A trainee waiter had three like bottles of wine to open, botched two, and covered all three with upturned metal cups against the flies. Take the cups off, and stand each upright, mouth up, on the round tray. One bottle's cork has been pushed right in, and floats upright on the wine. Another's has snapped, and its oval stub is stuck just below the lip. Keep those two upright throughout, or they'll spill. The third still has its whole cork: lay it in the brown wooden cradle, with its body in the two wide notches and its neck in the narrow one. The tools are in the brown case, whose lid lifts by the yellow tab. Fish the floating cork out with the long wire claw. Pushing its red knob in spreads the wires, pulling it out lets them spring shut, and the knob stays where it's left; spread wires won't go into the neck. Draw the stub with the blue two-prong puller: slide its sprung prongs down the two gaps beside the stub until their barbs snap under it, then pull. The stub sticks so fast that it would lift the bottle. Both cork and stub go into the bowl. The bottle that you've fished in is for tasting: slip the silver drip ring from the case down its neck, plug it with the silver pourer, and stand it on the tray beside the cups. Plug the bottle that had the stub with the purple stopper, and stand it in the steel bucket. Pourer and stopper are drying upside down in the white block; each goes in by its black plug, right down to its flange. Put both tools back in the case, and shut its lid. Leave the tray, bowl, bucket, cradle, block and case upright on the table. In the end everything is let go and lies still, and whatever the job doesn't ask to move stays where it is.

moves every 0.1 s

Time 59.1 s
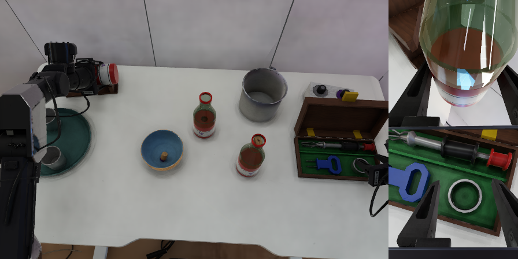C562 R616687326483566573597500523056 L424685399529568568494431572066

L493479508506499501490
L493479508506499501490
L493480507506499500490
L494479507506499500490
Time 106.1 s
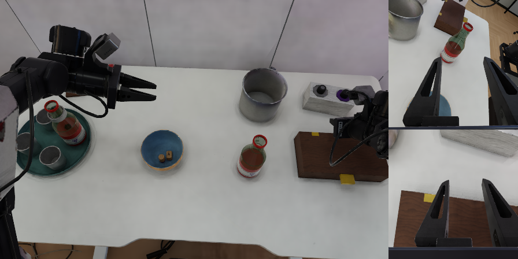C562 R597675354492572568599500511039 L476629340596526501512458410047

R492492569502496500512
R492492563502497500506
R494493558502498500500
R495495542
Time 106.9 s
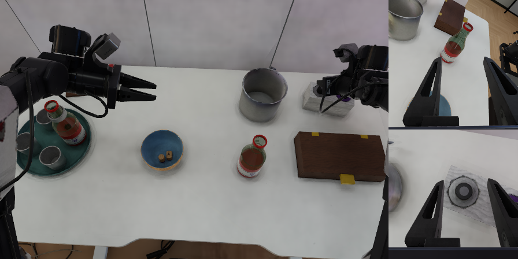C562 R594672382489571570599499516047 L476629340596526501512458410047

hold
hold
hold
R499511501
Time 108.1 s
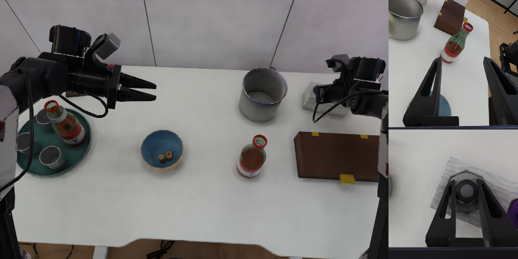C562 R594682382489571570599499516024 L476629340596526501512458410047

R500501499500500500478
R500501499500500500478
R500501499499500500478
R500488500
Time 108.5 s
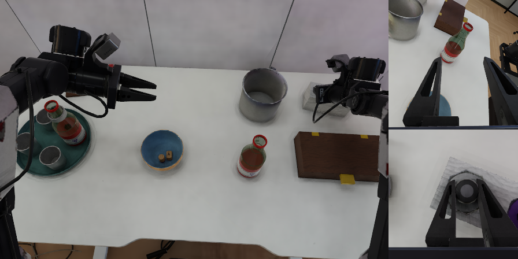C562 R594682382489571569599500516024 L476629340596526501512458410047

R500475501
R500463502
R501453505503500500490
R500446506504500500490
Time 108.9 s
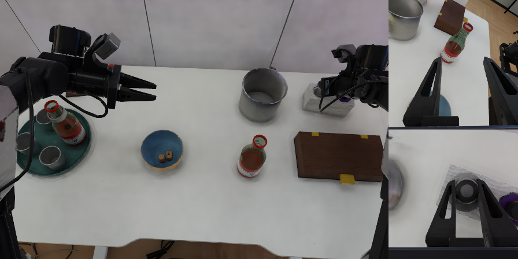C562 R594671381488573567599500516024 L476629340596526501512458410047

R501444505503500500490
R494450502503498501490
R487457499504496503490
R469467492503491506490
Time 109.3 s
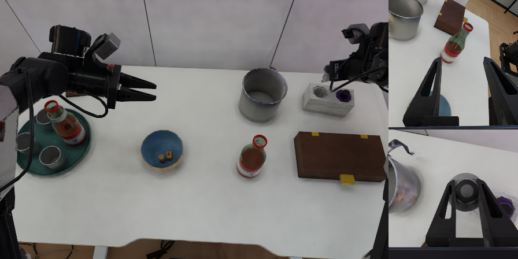C562 R590655381483571568598503520024 L476629340596526501512458410047

R456473488502487509490
R443474483502482511490
R438475479502479513490
R435477477502478514490
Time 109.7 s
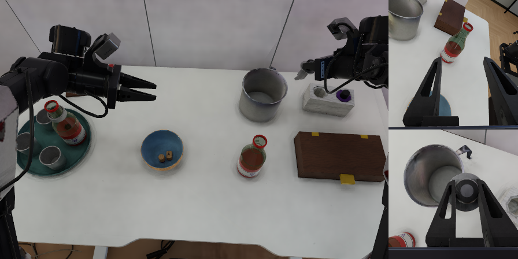C562 R568646374454564562588520544024 L476629340596526501512458410047

R435479476502478514490
R435481476502477514490
R435483476502476515490
R435485476503476515490
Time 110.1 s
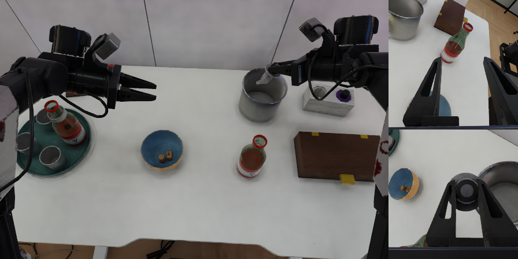C562 R542639365424549543563535570024 L476629340596526501512458410047

R434487475503476515490
R434490474502476515490
R434492473501477514490
R435493473501478514490
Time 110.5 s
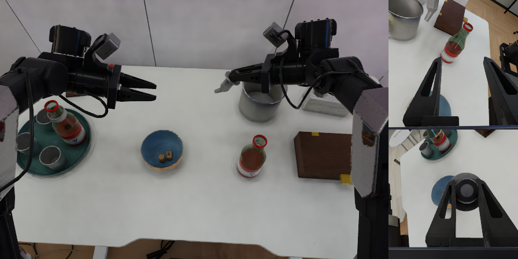C562 R516634355406530516528542586024 L476629340596526501512458410047

R435491471502478514490
R437491471502479513490
R438491471502480512490
R451493477502485509490
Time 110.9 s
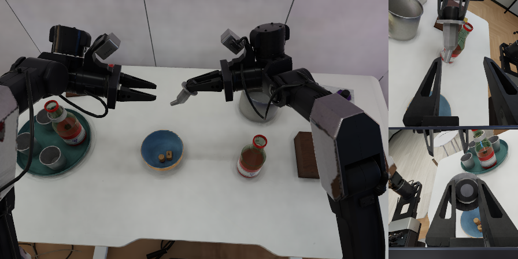C562 R492631344401513490496543590024 L476629340596526501512458410047

R464495483502490507490
R483496492501495504490
R496497497
hold
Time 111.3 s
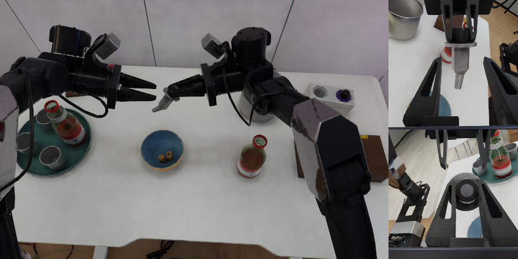C562 R484630341402508483488542590024 L476629340596526501512458410047

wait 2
L506504499499501502500
L512508498498501504500
L515508497499501503500
L517510496
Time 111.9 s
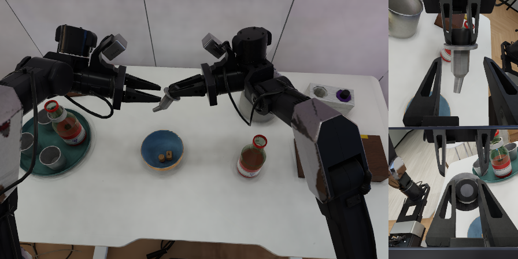C562 R485630341402508483488542590024 L480631340596529500514457411047

L514511496
L513510496
L509506497
L504503498
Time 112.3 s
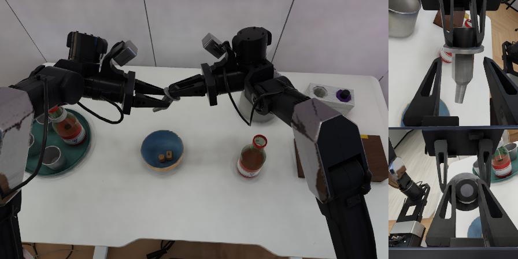C562 R485630341402508483488542590024 L483634339596530500513457411047

L502503499499501501460
L502503499499501501460
L503501500500500500467
L503500500501500500477
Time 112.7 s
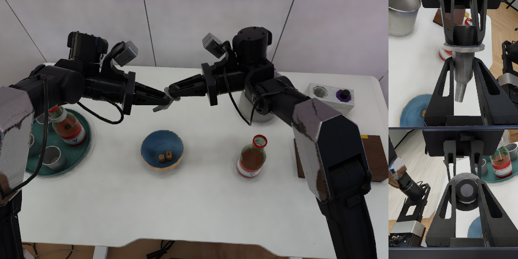C562 R485630341402508483488542590024 L483634339595530500514456411023

L502500499501501500477
L501500499500501500477
hold
hold
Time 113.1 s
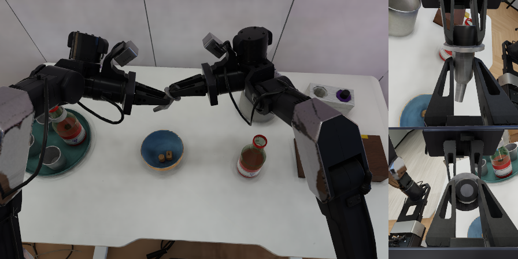C562 R485630341402508483488542590024 L483634339595531500514456411023

hold
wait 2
L501500499500500500514
L501500499500500500513
L501500499500500500511
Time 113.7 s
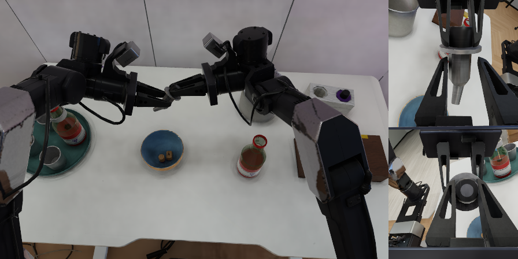C562 R485630341402508484488542590024 L484634338595531499513457411035

hold
L498500502
L498501501
hold
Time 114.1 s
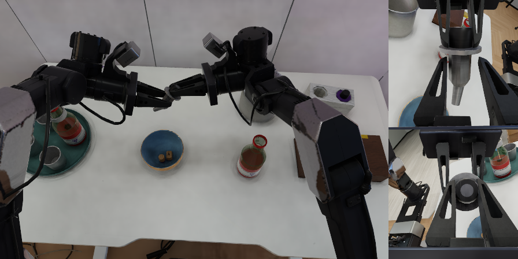C562 R485630341402508484488542590024 L484634338595530499513457411035

L503502500
L507503500
L505502500
L503501499
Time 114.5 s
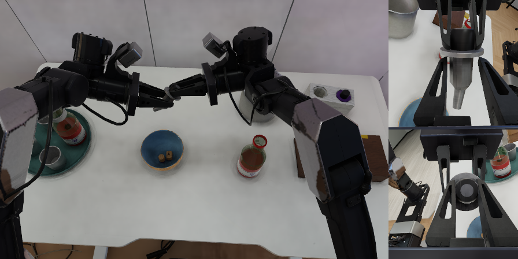C562 R485630341402508484488542590024 L485635339595530499513457411035

L501501499500500500464
L502501499500500500464
L502501499499500500477
L502500499499500500477
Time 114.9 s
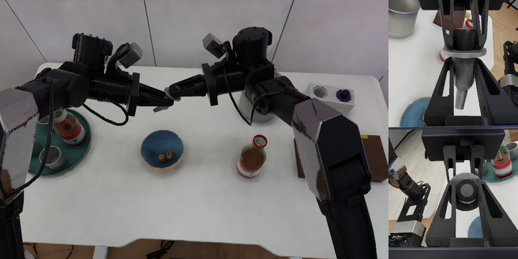C562 R485630341402508483488542590024 L485635339595530500514457411024

L502500499500501500477
hold
hold
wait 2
R500500500501500500522
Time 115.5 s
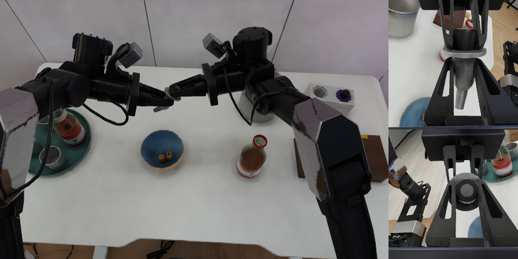C562 R485630341402508483488542590025 L485635339595530500514457411024

R500500500500500500522
R500500500500500500517
L498499502
L497499502
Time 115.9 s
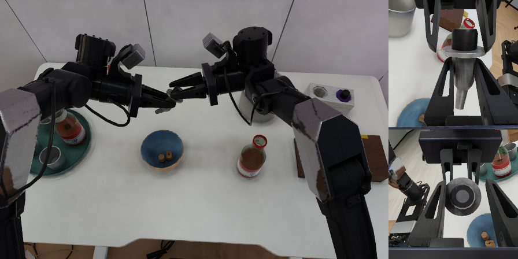C562 R485630341402508483488542590044 L487635338595531498513456411024

L498499502
hold
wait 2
R515496505 L489506498497498500490
R530491509500501499500 L480513494494496500490
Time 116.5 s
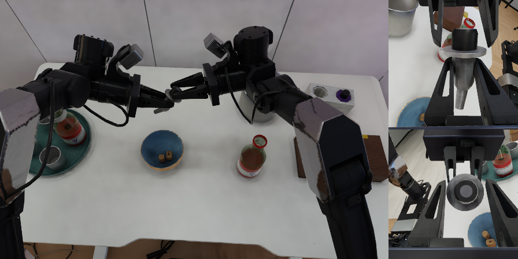C562 R487630341402509482488542590044 L484637338595530499514455412024

R546496518500507498500 L466513499481489500490
R554502523501512497500 L458506505470483500490
R560513525500516495500 L448501510462478499490
R564521526499519494500 L443500511457474497490
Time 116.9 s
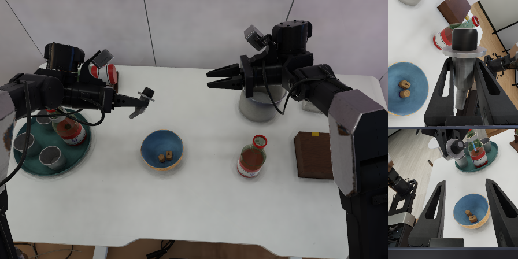C562 R508631350401513499505540592044 L468640340594532509531421447024

R566524525499519493500 L442500511455473495490
R566523524499519492500 L444500509455473494490
R565523523498520492500 L446500509456473492490
R565524522499520492500 L448499510457472490490
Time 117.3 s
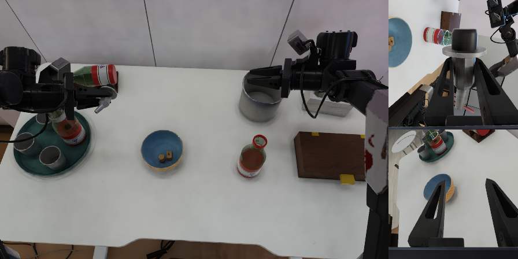C562 R534640360406524525533538586044 L446640344591533523529407521024

R565525521499520491500 L450500509458472488490
R565526520499521490500 L451500507458473487490
R565526519499521489500 L452500506459473485490
R565527518498521488500 L453501507459472484490
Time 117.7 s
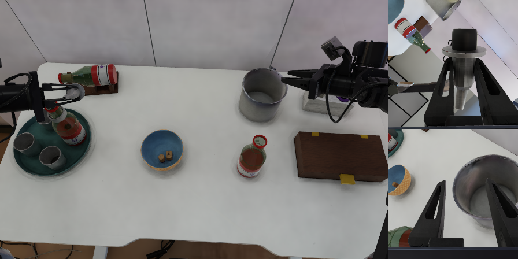C562 R559650368422538550562531572044 L427639347586535538492437577024

R566527517497522488500 L455503506460472482490
R566528516496522487500 L456503506461472481490
R565531514494523486505 L463504504468477483490
R565532513494523485505 L470503503475481485490
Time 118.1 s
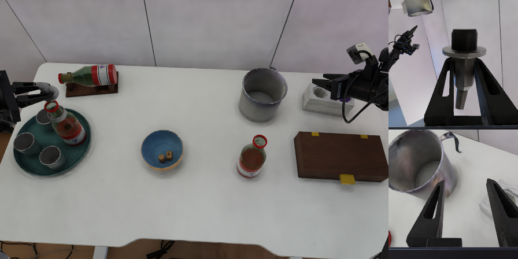C562 R586661374452554568587519546047 L412640350579536549451489587024

R563530511493523484500 L483509501485488491490
R563529510491524483500 L491516501493495496490
R548523507492519487500 L498513499496498498490
R533517504494513491500 L499508499497499499490
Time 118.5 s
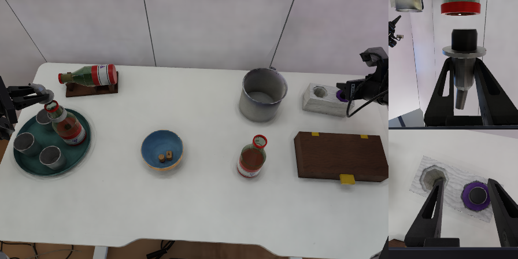C562 R608670377486569571598502518048 L408644350577537552444501583024

R516509502496507495500 L500503498
R505504501499502499500
hold
R501502500
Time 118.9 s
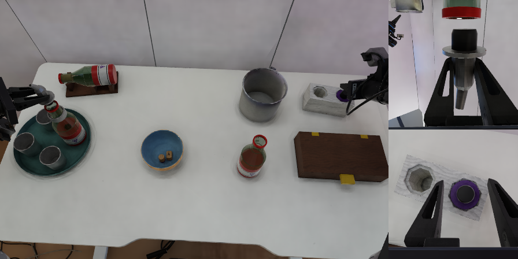C562 R610671378491570571599499514048 L408644350577537552444502583024

R501502499
R500502499
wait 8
R501512500 L500503499502500499490
R501524499 L500505497503500497490
R501530497 L500504497502500498490
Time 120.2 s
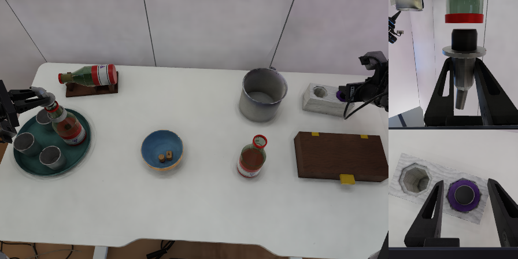C562 R611676378491570571599499513048 L408646349578535552444501583024

R500528497 L500502499
R500513499
R500503500
R500500501500500499460
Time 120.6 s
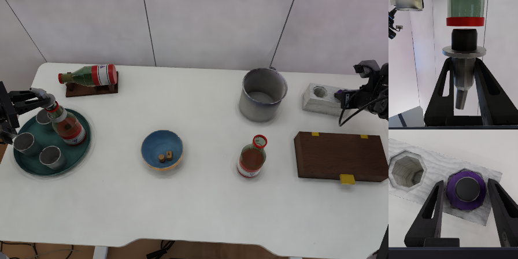C562 R611682377490571570599500513041 L408646349578534552444501583024

R500500501500500499460
R500499501500500500467
R500499500500500500478
R500499500500500499478
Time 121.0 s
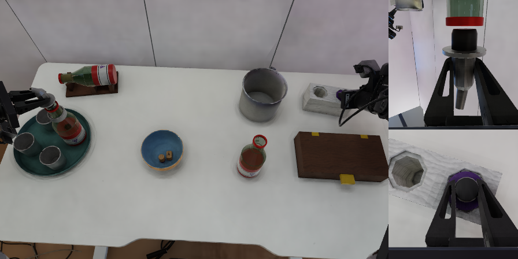C562 R611682377490571570599500513024 L408646349578534552444501583024

R500499501500500499478
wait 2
L500504500
L500508500
L500512500
L500513500
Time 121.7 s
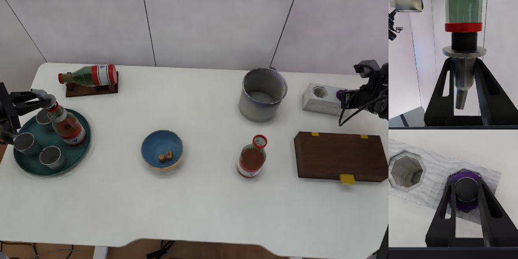C562 R611682377491571570599500513024 L408647349578534553444499583024

L500513499
L500514499
L500510500
L500506500
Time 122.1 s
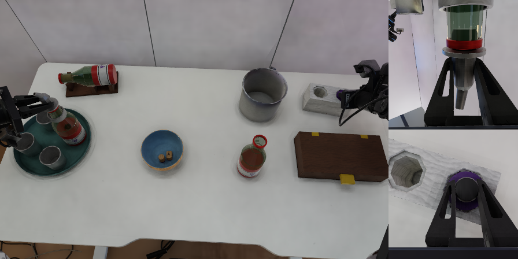C562 R611682377491571570599500513024 L408651349578534553444500583024

L500503500
L500503500
L500503500
L500503500
L500502500
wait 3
R500487500 L500501500500501499525
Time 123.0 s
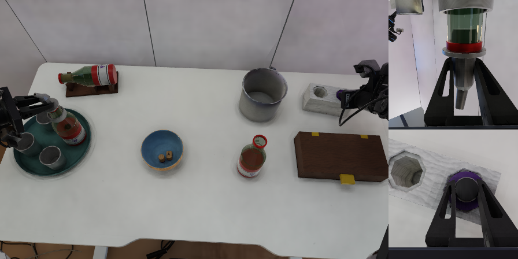C562 R611682377491571570599500513024 L408651349578534553444500583026

R500474501 L500500500500501499525
R500463502 L500501500500500500520
R501456504
R500452503 L492497495
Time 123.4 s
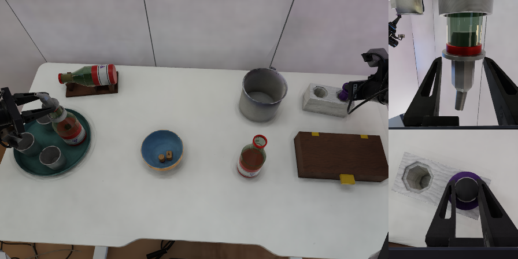C562 R611670377491572569599501513024 L408652349579534552445501583047

R499451502 L485497489
R489459498501498503490 L479491485
R478470494501496505490 L479488482500500500500
R459480486499492509490 L487477475503502502500
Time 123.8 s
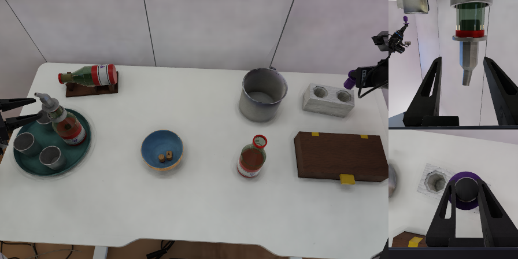C562 R604656376483570569598507518024 L402648340579534550447499585047

R446482480497490512490 L494468471506502503500
R436483475496488514490 L508457467510505505500
R433482474496487515490 L518447465515508507500
R433482473496487515490 L534450472519511509500
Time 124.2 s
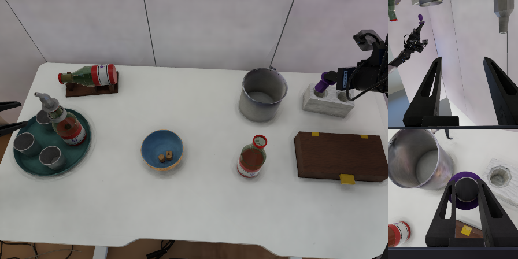C562 R582650368460568562592525531024 L406633329581532549455482587047

R433482473496488515490 L546456481521512510500
R433482472496488515490 L555467490523514511500
R432482472496487515490 L557476496523515510500
R433482473496487515490 L555485501522514509500
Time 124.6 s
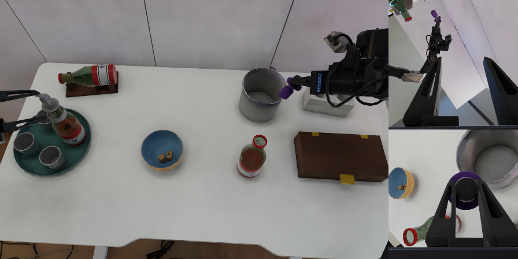C562 R555643358437560550578546543024 L425620327585529544475449582047

R433482473497487515490 L552490503521513508500
R433482473497487515490 L553494506523514508500
R433483472497487515490 L556496509525515508500
R435483472497487514490 L562499512528517508500
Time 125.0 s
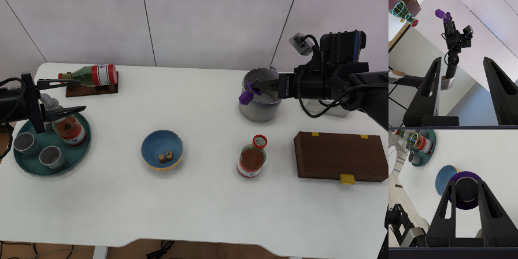C562 R529635349418546535558563552024 L446618331589525537496422562047

R436484472497487514490 L566502513531519508500
R450487477498489511490 L567507515534520507500
R463491482498492508490 L567512517535520506500
R482496491499496504490 L565515517538521505500
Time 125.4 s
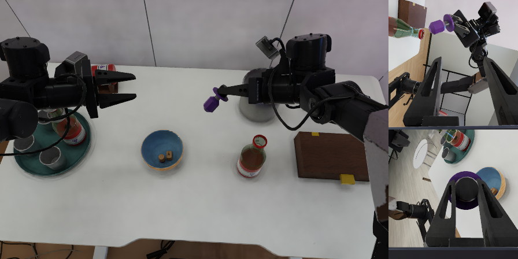C562 R511631342409535523542572556024 L471620337595519524516402514047

R494499496 L563515516541523504500
R499501498 L556517513542522501500
R500501498 L551518511543522498500
L541519505542520496500
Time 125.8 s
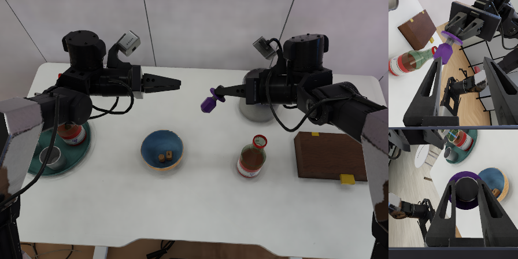C562 R510631341409534523541572556024 L492625341599511503510415448047

L534518502540519495500
L523514500530515495500
L515510499520510496500
L507505499511505498500
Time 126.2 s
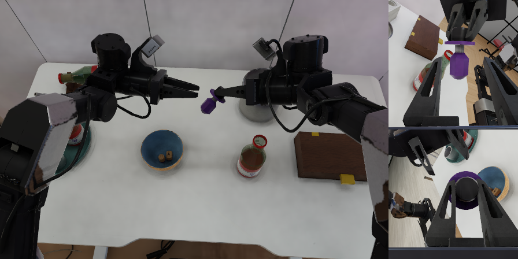C562 R510631341409534522541572556024 L500630341599507488494441420047

L503501499503502499500
hold
hold
hold
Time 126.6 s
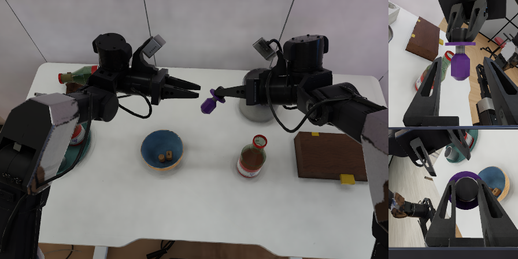C562 R510631341409534522541572556024 L500630341599506487493443418047

hold
L512506495501501500500
L523512490502502500500
L527515487
L523516488
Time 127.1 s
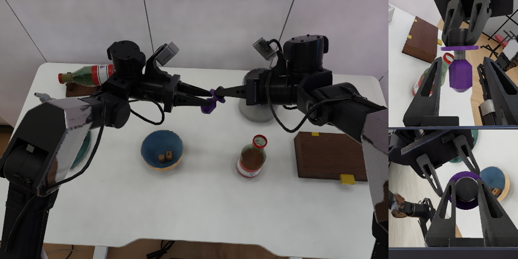C562 R510631341409534522541572556024 L508633338599506485491445417047

L511510494
L504505498
L501502500500500500460
L501502500500500500460
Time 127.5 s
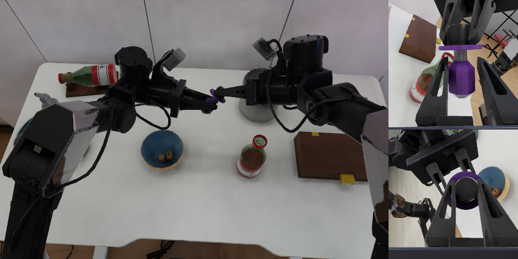C562 R510631341409534522540572556024 L510635336599506484490445417030

L500502501500499501467
L500501500500500500475
L499500500499500500475
L500501501500500500475
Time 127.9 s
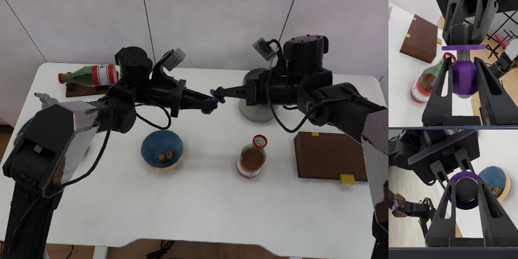C562 R510631341409534522540572556024 L510635337599506485491445417026

hold
hold
R500500500500500500522
R500500500500500500522
R500500500500500500517
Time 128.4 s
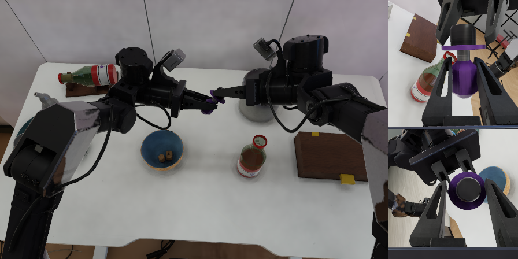C562 R510631341408534522540572556043 L510636337599506485491444417026

hold
hold
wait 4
R512494500 L494504494502499500490
R525487499 L488509489504498500490
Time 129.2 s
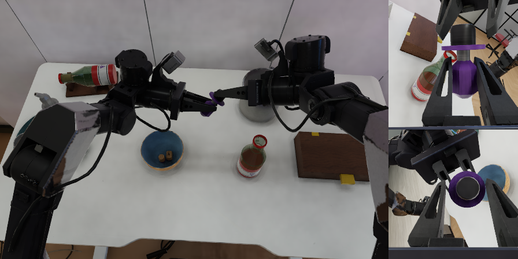C562 R512630340409535521540572556044 L509638335599507485491446417026

R530492494504500498500 L491502484511495502490
R527500488508499496500 L495490483519493502490
R535505477512496493500 L500481478531492505490
R545504472516494490500 L505482474540490509490
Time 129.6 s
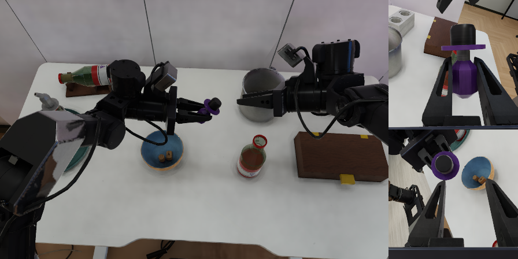C562 R528630333411539523543554572044 L507636329598517505507487401026

R556493476518494489506 L510487475541492513490
R558485479519494489506 L512492478542494516490
R551495486519495490508 L514500484540496520490
R542507489519495491505 L516504487539498522490
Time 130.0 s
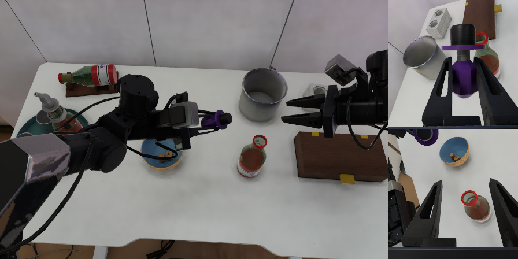C562 R546627326415545526541526588052 L511636325591533526510543410026

R524533489516496491500 L518505491538501524490
R510554488512496492500 L520504493538502526490
R497561488509496494500 L521504496536504528490
R491560489506497495500 L522504496535506530490
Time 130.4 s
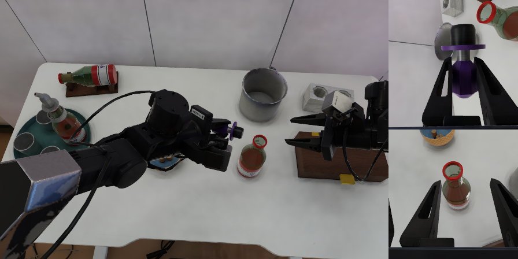C562 R550645324418548532538503593053 L517638324576547546481583448026

R489547490504498497500 L523504499533508531490
R491535492501498498500 L524508500531509533490
R495518495 L524506502530509535490
R498508498 L524505502529509536490
